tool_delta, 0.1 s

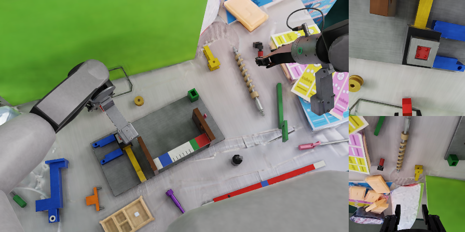R 230 683 401, -24 86 45, -88 0 -47, 38. L -221 880 356, -17 96 21, -78 0 -62, 33. Camera 928, 0 94 34, 100 0 0

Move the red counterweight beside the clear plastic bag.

R500500500500500500501 L500500507500500500501
